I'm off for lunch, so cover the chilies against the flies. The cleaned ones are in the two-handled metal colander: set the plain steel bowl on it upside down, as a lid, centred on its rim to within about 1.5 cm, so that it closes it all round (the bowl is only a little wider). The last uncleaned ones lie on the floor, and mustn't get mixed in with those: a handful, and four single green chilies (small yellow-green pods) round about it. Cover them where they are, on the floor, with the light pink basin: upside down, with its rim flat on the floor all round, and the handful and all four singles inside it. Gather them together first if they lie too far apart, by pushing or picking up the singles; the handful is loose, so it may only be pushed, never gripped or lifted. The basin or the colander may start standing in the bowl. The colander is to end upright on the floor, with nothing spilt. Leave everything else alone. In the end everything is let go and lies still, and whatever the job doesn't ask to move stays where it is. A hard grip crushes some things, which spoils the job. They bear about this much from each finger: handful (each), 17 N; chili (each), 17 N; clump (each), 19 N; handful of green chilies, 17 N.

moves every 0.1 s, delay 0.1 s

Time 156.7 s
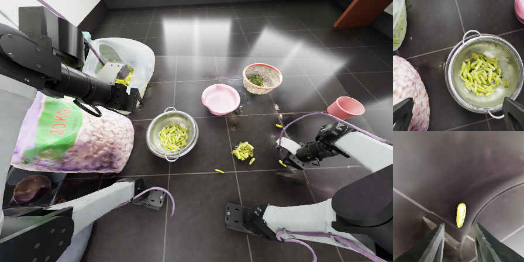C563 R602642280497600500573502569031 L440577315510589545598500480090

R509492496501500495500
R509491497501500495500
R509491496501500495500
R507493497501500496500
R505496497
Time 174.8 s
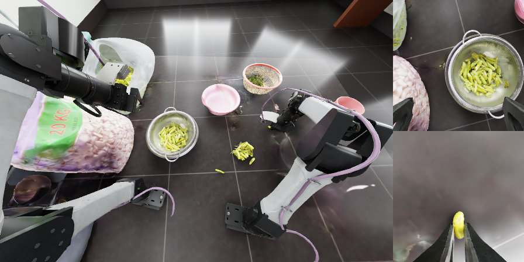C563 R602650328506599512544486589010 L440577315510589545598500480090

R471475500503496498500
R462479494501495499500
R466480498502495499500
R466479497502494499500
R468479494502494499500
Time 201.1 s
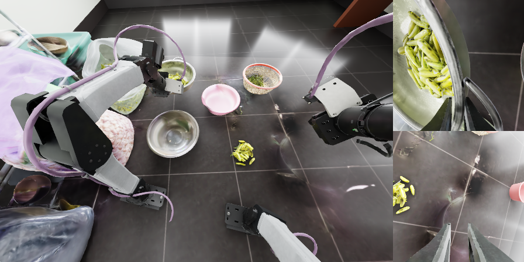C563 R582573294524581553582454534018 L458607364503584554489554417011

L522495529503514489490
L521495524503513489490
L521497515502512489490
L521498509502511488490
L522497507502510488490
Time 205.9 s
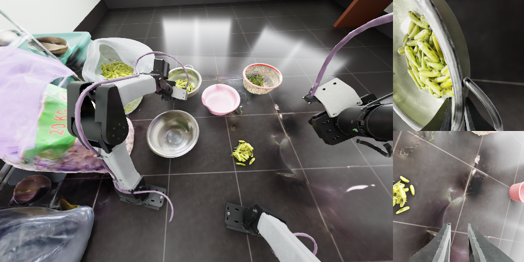C563 R582573294524581553582454534018 L463628374514583555482556420011

L499529496495500502490
L499528496495500502490
L499528496495500502490
L499528496495500502490
L499526495495500502490
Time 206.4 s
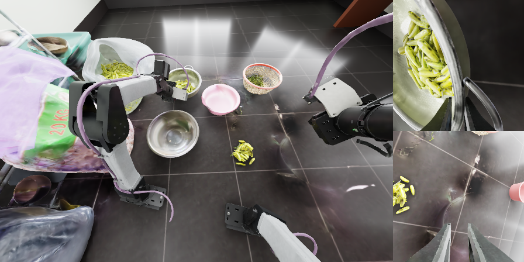C563 R582573294524581553582454534018 L463630374514583555482556419011

L499519494496500502490
L499509496
L498507496498500502490
L498506496497500502490
L497506496497500502490
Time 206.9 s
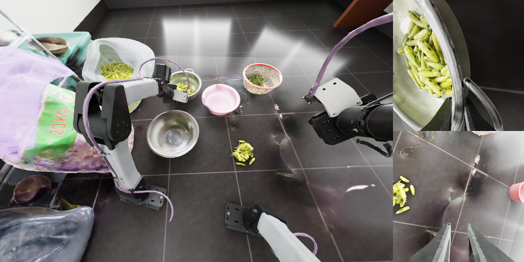C563 R582573294524581553582454534018 L463634374514583553482555419011

L497506496497500502490
L497506496497500502490
L498506496497500501490
L498506496497500501490
L499506496
L499505496
L499505496
L499505496
L499505496
L499505496
L499505496
L499505496
L499505496
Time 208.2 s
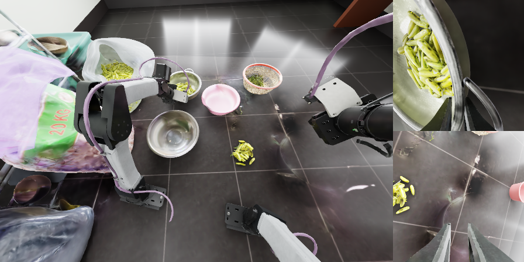C563 R582573294524581553582454534018 L463634374514584553481555418011

L499505496
L499505496
L499505496
L499505496
L499505496498500501514
L499505496498500501509
L499504496498500501507
L500500497
L501499497
L501499497
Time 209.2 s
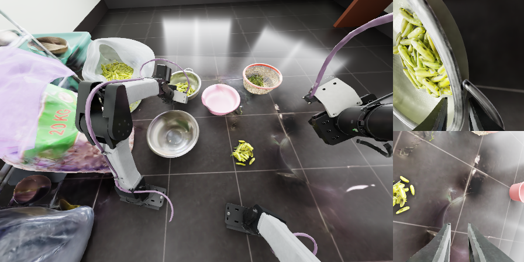C563 R582573294524581553582454534018 L462635374512584552480554418020

L501499497
L500493496
L500487495
L499476491
L499464489
L498452488503499498500
L498444488504499498500
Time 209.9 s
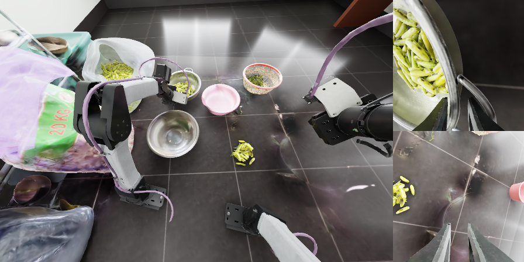C563 R582573294524581553582454534018 L461633371512586549480550416020

L499454493504500498500
L501465500505500498500
L502473506506500497500
L503476507507500497500
L504474509508500497500
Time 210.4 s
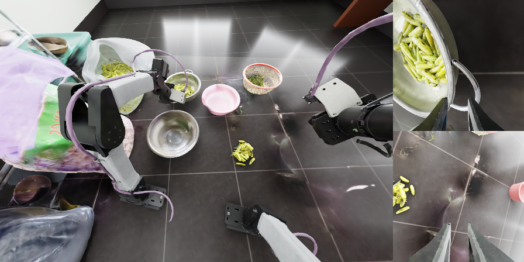C563 R582573294524581553582454534018 L460627366511589545480547414020

L505474511509500497500
L504475510508500497500
L504478510507500497500
L503485508505500498500
L503494505503500499500
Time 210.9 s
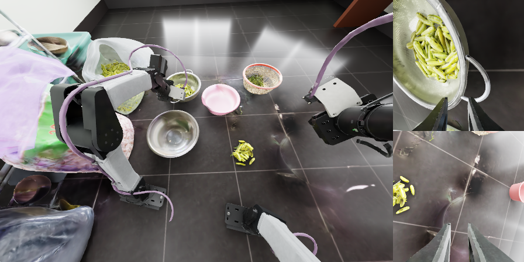C563 R582573294524581553582454534018 L461621368512586550480552417020

L501501501
L500504499
L499504499
L499505498
L499505498
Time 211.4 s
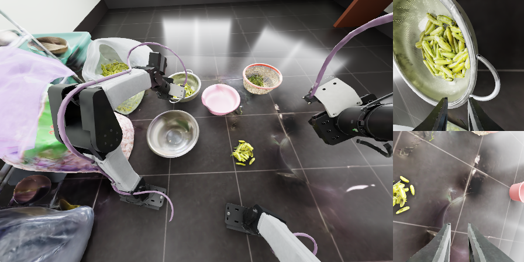C563 R582573294524581553582454534018 L461620369513584553481554418020

L500505498
L500505498
L499504498
L499504498
L499504498
L500503498
L499502499
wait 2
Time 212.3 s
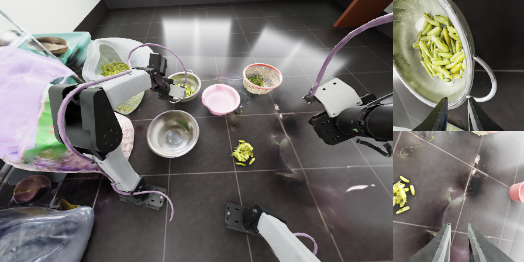C563 R582573294524581553582454534018 L461621368513585552481553418020

hold
L506494497
L512489493
L525487488500502500500
L535485484500503500500
L536484484
L535486484501502500500
L534489484501501501500
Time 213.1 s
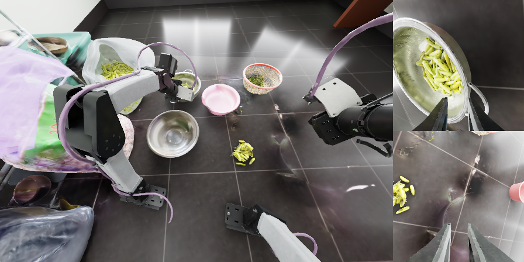C563 R582573294524581553582454534018 L475619363516585550476552418020

L535490483501501501500
L524491487
L523491487502500500504
L524492485
L530492482503500500500
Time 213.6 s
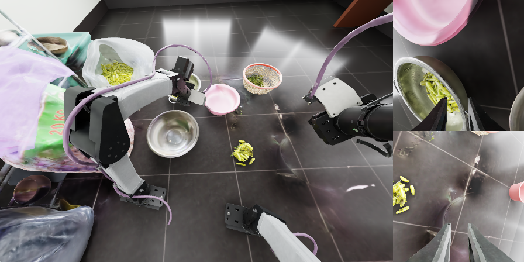C563 R582573294524581553582454534018 L488619358518585549473552419022

L524494485
L525495485502501500500
L525495485503500500500
L529495482503500500500
L523495486503500500500
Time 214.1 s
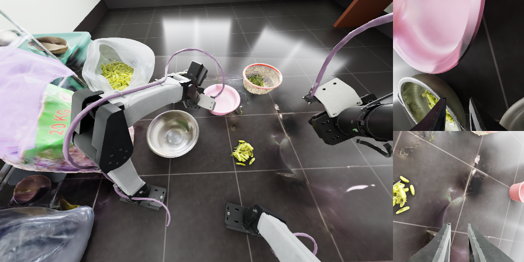C563 R582573294524581553582454534018 L499619350520585549470553420023

L524497486503501499500
L521499488503500499500
L520500488503499499500
L520500488503500500500
L516500491
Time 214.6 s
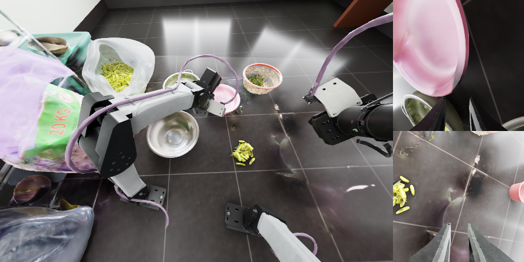C563 R582573294524581553582454534018 L512620342523584549467554422023

L511502497
L508505500
L507507502502499500500
L507509502
L508512501
